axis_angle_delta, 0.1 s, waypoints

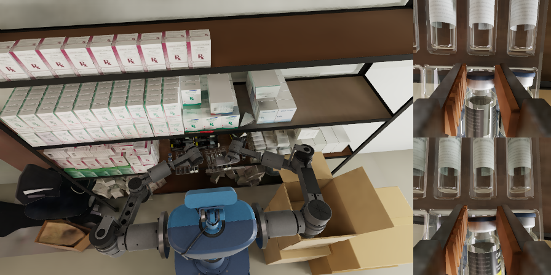R 457 -120 48, 37 7 -93, 11 -99 -3, 20. L 459 82 48, 19 3 -98, 5 -100 -2, 19. Camera -175 25 1278, 56 -4 -83, -9 -100 -1

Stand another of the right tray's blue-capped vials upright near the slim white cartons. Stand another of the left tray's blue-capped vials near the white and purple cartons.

right position: 0.1 -0.1 1.4; rotation: 0.17 -0.98 0.04 3.6; gripper: 1.5
left position: 0.3 0.0 1.5; rotation: 0.02 -1.00 0.01 3.9; gripper: 1.5
